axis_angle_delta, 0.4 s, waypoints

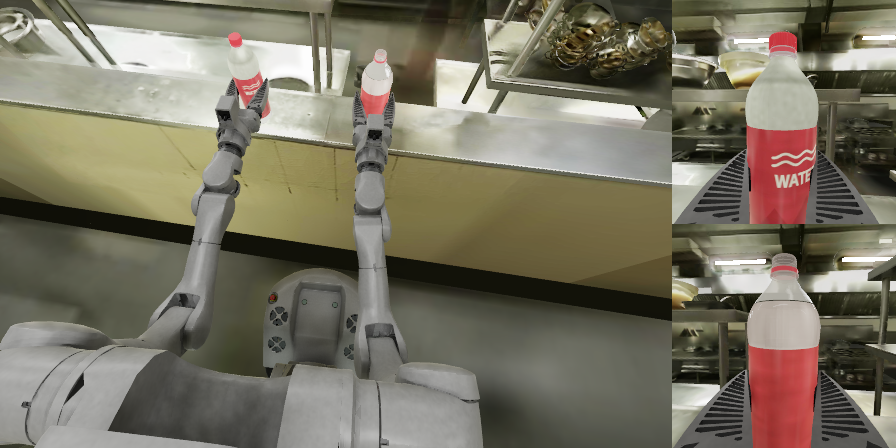R 599 -155 131, 100 1 0, 1 -100 0, 86. L 624 203 130, 100 -1 0, -1 -100 0, 82. Base. Camera -55 -111 747, 39 4 -92, 9 -100 0

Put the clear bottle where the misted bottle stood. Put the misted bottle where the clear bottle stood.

right position: 0.0 0.0 0.0; gripper: 4.5
left rotation: 0.73 0.67 0.15 0.2; gripper: 4.0
base: 0.0 0.0 0.0
